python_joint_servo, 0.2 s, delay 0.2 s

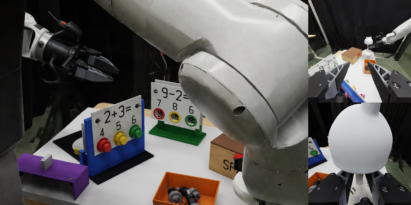R joints -136 -33 90 -79 58 -34 18, 307 -455 154, 92 20 -34, 22 -98 0, 22. L joints 24 -42 15 -105 -55 -6 -14, 347 -75 287, 14 -93 -35, -99 -14 -2, 50. Camera -434 -465 611, 86 30 -42, 33 -94 0
right.servo_j([-2.372, -0.568, 1.570, -1.386, 1.007, -0.593, 0.318])
right.gripper.move(0.022)
left.servo_j([0.423, -0.728, 0.257, -1.835, -0.964, -0.105, -0.239])
left.gripper.move(0.050)

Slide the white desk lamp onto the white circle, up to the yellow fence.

right.servo_j([-2.518, -0.560, 1.680, -1.616, 0.919, -0.520, 0.188])
right.gripper.move(0.000)
left.servo_j([0.459, -0.705, 0.255, -1.875, -0.959, -0.143, -0.185])
